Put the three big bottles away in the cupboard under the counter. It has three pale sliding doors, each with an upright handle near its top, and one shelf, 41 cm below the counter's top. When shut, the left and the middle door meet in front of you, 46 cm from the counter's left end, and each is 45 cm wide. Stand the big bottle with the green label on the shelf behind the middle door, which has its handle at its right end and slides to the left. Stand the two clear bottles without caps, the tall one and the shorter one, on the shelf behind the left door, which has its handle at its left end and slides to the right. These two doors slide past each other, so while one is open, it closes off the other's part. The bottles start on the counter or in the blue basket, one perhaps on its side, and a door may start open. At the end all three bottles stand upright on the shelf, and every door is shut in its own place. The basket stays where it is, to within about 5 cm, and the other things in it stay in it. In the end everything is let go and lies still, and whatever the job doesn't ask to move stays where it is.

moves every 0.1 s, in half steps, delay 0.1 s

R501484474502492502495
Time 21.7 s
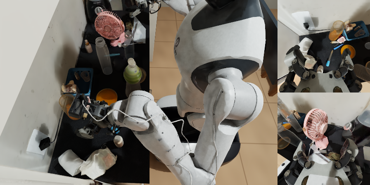C560 R482660481411526464463503593120e600671467 L448653311417554514518502598120e550664265

R499468446503484506495
R499452417505476507500
R501446401505470509500
R501450387505466509500
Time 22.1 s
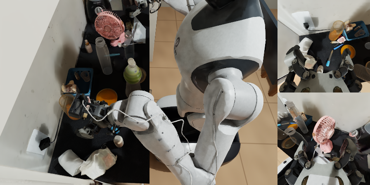C560 R482651467416522451449499586116e599669470 L448653311417554514518502598120e550664265

R501458381505464507500e485476540
R498470373505460505500e476474547
R497486371504458501500
R501496371504458499500
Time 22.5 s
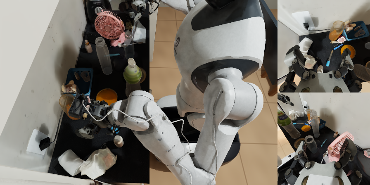C560 R482645446429521433431495572116e596665477 L448653311417554514518502598120e550664265

R505500370506456497500
R516502371505456495500
R524502374505456495500
R539506378507456493500
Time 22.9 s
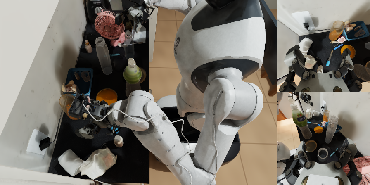C560 R484645420453525415412495548116e584659487 L448653311417554514518502598120e550664265

R547508381509456493500
R544514387507456493500
R539520394507458493500
R527518416507466495500e409506486
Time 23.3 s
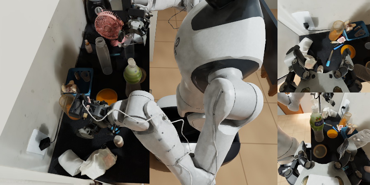C560 R492648396482531407402499518116e567652493 L448653311417554514518502598120e550664265

R521512429506472497500
R509504461502486498500
R502498488
hold
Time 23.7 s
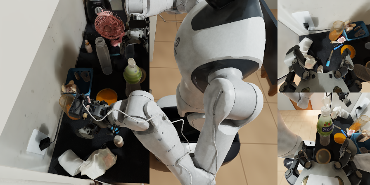C560 R496650385498534406400501503116e554655490 L448653311417554514518502598120e550664265

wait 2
R499510474
R497518446
R500524423
R501524415
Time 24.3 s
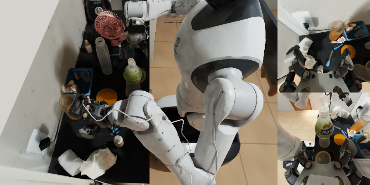C560 R495654376497534406400501504116e550660484 L448653311417554514518502598120e550664265

R503520429
R503514447
R499514460
R499512464
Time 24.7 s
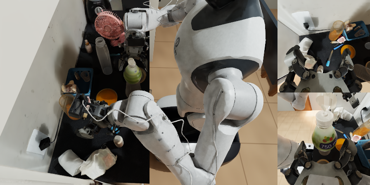C560 R495657364498534406400501503116e545666476 L448653311417554514518502598120e550664265

R499506480502500500460
R501502494502500500460
R500500500500500502463
R502500500500498500479
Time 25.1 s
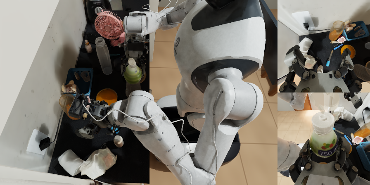C560 R495658362497534406400501503087e544668473 L448653311417554514518502598120e550664265

R502500500500498500480
R500500500500500500480
hold
R500478500
R500454500
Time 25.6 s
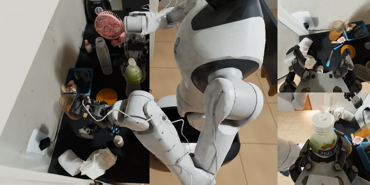C560 R495657362498535406400502503086e543667473 L448653311417554514518502598120e550664265

R500440500
R498438498e470492488
R500462498e482498488
R500482498
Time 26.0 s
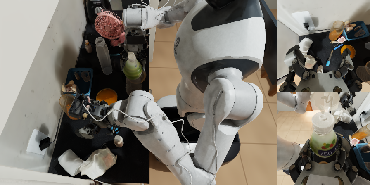C560 R495647361498534406400501503086e539665473 L448653311417554514518502598120e550664265

hold
hold
R515478522496494497490
R532456542493488493490
R547456568494486487490
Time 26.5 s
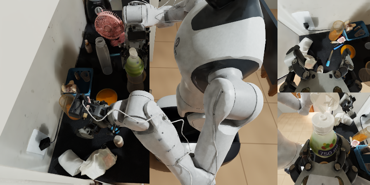C560 R498643365504531405400505498086e541663477 L448653311417554514518502598120e550664265

R561462583495484478490
R564510587502492467490
R565552584509500461490
R560584571511506460490
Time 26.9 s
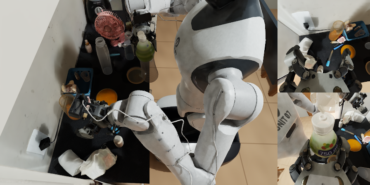C560 R512642382517528406404527490086e554654489 L448653311417554514518502598120e550664265

R548600560511510464490e604450543
R540606547511512472490e592466524
R533604536510514481490
R536604530507512489490
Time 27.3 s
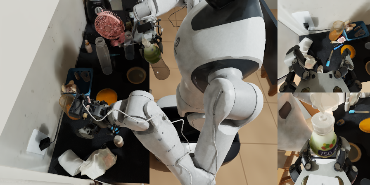C560 R519662392514532406410544501086e574647496 L448653311417554514518502598120e550664265

R542604527504512498490
R544588527498512502490
R544570527497510506490
R536552528497512508490
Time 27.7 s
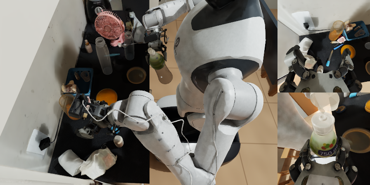C560 R528681398507534406409540508086e591647493 L448653311417554514518502598120e550664265

R532540526497512506490
R532534526499512506490
R546540530503508506490
R551546532501514506490e548434498
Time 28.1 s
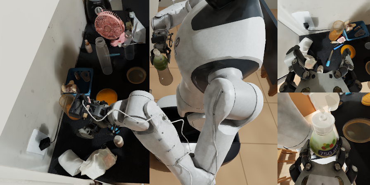C560 R533689404496533406407532516086e605641489 L448653311417554514518502598120e550664265

R547548532499518508490
R541560539501524506490
R534564542501530508490e575488442
R534574546501534508490e563484445
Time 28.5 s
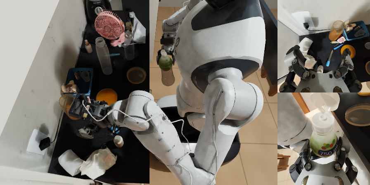C560 R540698410481533408407525528086e616635484 L448653311417554514518502598120e550664265

R537582550503538508490
R535590556505544509490
R536592558505546509490e531504460
R531592554505546507490e523518457
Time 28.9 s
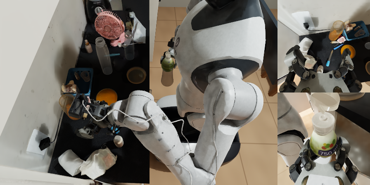C560 R546715421452533419418514555086e627634472 L448653311417554514518502598120e550664265

R529590551507544507490
R507584552507546509490
R495582551505548509490
R462578549503548510490
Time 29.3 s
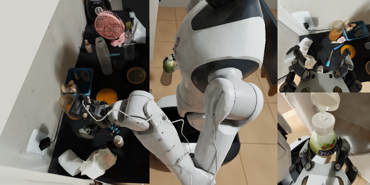C560 R549735434423531445443504582086e630644460 L448653311417554514518502598120e550664265

R435576547503546508490
R403560543503538508490
R388550537501532506490
R373536533499526504490
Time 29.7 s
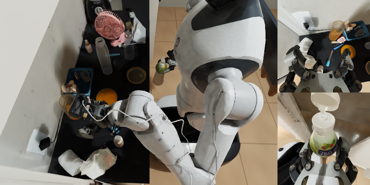C560 R535747442410529467466501594086e626657451 L448653311417554514518502598120e550664265

R373532529498520502490
R370522525500516500490
R368518525502514498490
R370510525502512498490
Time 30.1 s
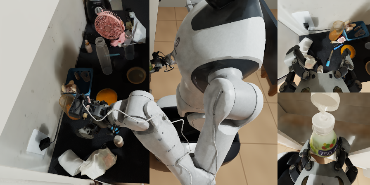C560 R507755447407531481480501598086e612672446 L448653311417554514518502598120e550664265

R374508524499512496490
R398508519499510496490
R417508515500508498490
R455520508
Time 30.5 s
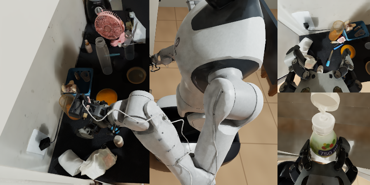C560 R487757451407534487486501599086e601679445 L448653311417554514518502598120e550664265

R480524501
R496528499
R498522498
R498512498
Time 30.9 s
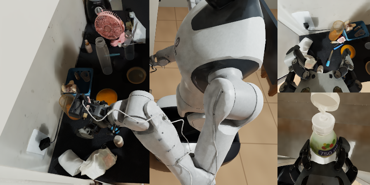C560 R483762452407534488488501599086e595682444 L448653311417554514518502598120e550664265

R500504500
hold
hold
hold
R502502500502500500525 L508516483501502510460
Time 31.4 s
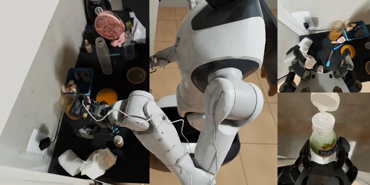C560 R483762452407534488488501599086e594682444 L448653311417554514518502598120e555665265

R502502500502500500525 L517530463501504522460
R529496502500500500519 L545556440502504528460
R557492505 L561564426502504532460
R590490512 L588566418504500528467
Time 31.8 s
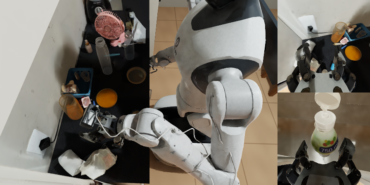C560 R488761452407534488488501599109e599680445 L453658302407532519522506597062e581665268

R607486516 L604556418503500526482
R605484482500492500460 L615548427500498518495e668426565
R592480446500484502460 L620548432501496510500
R567476409499478506460 L618554444503498506500
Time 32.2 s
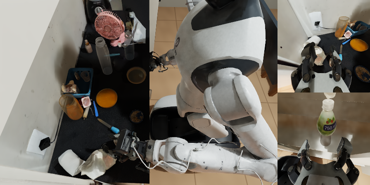C560 R506758450407533485484501599087e610675445 L472664290403515521522508597044e613656278

R550474391497474506466 L614568447502496502500
R539468382495474509478 L611576451
R539466382495474509491 L609576454504496498500
R541466382495474509500 L607578458506496497500
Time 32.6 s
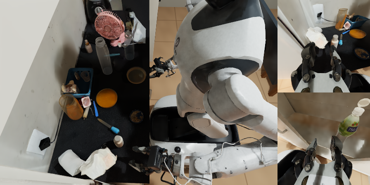C560 R516753429410528467466501594045e617669444 L495675280403511521522507597044e629642290

R541466384495476509500 L606580460505496495500
R540466388495480509500 L598588465505496493500
R538466390495484509500 L593594468503496496500
R530474405495490507500 L569610475503496496500
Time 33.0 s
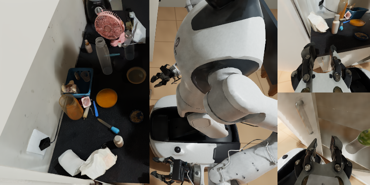C560 R525746405415521452451501587044e621666442 L515691273403511520520504598044e632637294

R524478420497494504500 L544624480505494495500
R511486458 L517628490506496497500
R502494486 L501630494
L489626495502498498500
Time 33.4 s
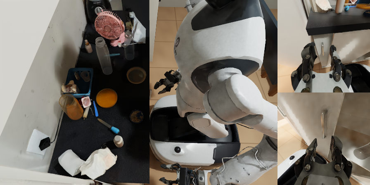C560 R529743393417518448447501585044e623665439 L523719270402513517517501598044e625649292

L485624496
L484606500502498498500
L484588500503498496500
L490546499
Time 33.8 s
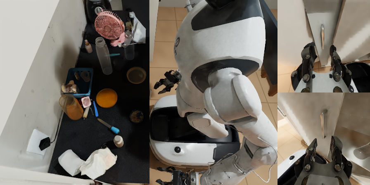C560 R529743393417518448447501585044e623665439 L521741269402515516516499599044e615661289

L496514499
hold
hold
hold
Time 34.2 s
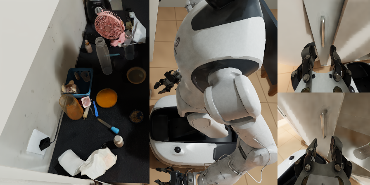C560 R529743393416518448447501585044e622665439 L521743269402515516516499599044e612664289

hold
R484504488500500502481
R471508476500500502481
R466508468498500500489 L474504505498500500485
R468508470 L451508512498500500485
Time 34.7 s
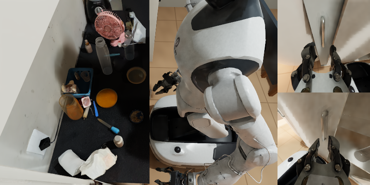C560 R524744389416517448448501585026e620668437 L519743269402516516516500599039e610665289

R473508475 L438508516500500502491
R475506479 L438508516
R487504490500498500480 L463504511502500500477
R498502496500498500480 L489500506502500500477
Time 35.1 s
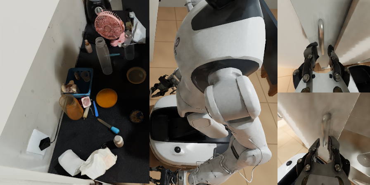C560 R519745385416517448447501585021e617670434 L509745272402515516516500599025e607668289

R504504499500500498490 L502502502502498500487
R504504499
R504504499
R504504499
R503504522500502498500 L503502520
R504504544500506498500 L503502536
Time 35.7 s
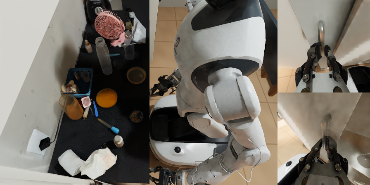C560 R519745385416517448447501585009e617671435 L508745272402515515515500599009e606668290

R504504578502510500500 L504502562
R504504596502514500500 L504502576
R505502614502516500500 L504502592
R504502623502518500500 L505502600
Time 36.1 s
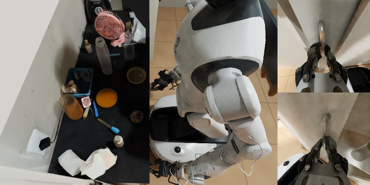C560 R519745401412517455454502589008e619669438 L508745284402515514514500599009e610667297

R503502631504518499500 L506502610
R503502631502518500500 L505502612
R503502633502518500500 L504502610
R503502635504520499500 L506502606
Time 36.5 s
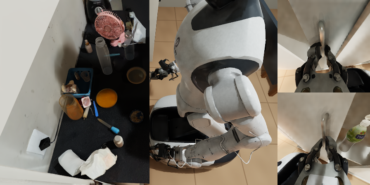C560 R520745426408517465465502594008e620667444 L509745305402515514515500599009e613667305

R501502633504520499500 L504502594
R501500633502518502500 L505502584e503498524
R501500631502518502500e489498538 L505502566e502498516
R501500631502520500500 L505502554
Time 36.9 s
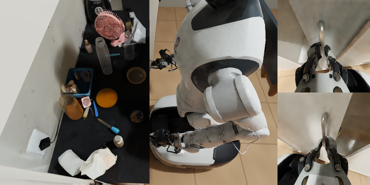C560 R521745450404517477477502597008e619666449 L509745321402515515515500599009e614666311

R501500613502516500500 L504502532
R501500599502514500500 L504502516
R500498577502510500500 L502502504
R498498563502508502500 L502502504
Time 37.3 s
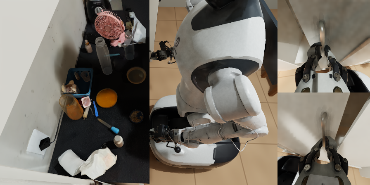C560 R521746469403518486486502599008e616666454 L509745324402515515515499599009e614666313

R498498549 L502502504
R499498542 L502502504
R498498529 L502502504
R498498516 L502502504
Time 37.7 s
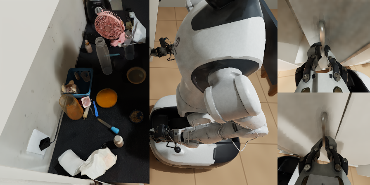C560 R521746476402517487487502599008e615667456 L509745324402515515515499599009e614666313

R497498508 L502502504
R497498508 L502502504
R497498508 L502502504
R497498508 L502502504
R497498508 L502502504
R497498508 L502502504
R499498508502502500525 L502502504500502500525
R499498508502502500525 L504502503500502500525
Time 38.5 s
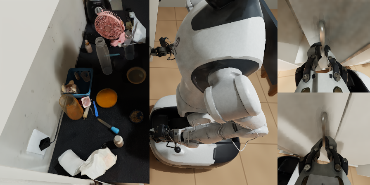C560 R522746476402518488488501599016e615667457 L510745325402515516516499599017e614666313

R519496504500502502533 L532500498500500500516
R538496497500500502519 L560498494
R561502492500500498510 L570472493502514500540
R569502489 L563440492506528499540
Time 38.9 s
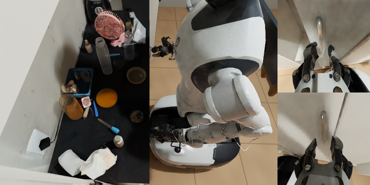C560 R526745476402516488488501599048e616665456 L517744325403515518518498598039e617662311

R565504490 L548400496508536501540
R557504491 L537380505512542500525
R533504494 L529370518512540500513e539410410
R512504496 L528370527508534499500e530408417
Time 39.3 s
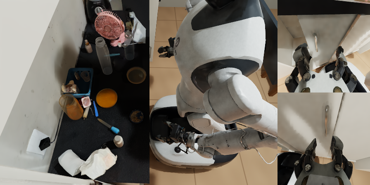C560 R539745475402517489489501599048e620662455 L527721327412512546545490589089e628646296

L522370542510534499500
L512372547510534499500
L481382555506534499500
L458392564504536499500
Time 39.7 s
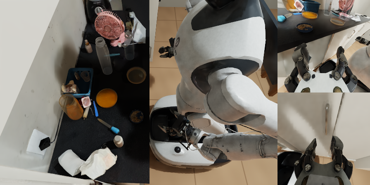C560 R539745475402517489489501599048e620662455 L529696337427511567565482574089e630634284

L435406573501534504500
L422418581499534506500
L415430590497532506500
L416442596495532509500e393626468
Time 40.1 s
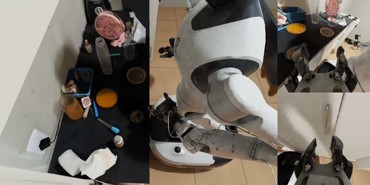C560 R539745475402517489489501599048e620662455 L515682354445513582580482557089e620645278

L421448605491530507500e368630479
L426454611487528508500
L435450617487526508500
L439454619485522506500
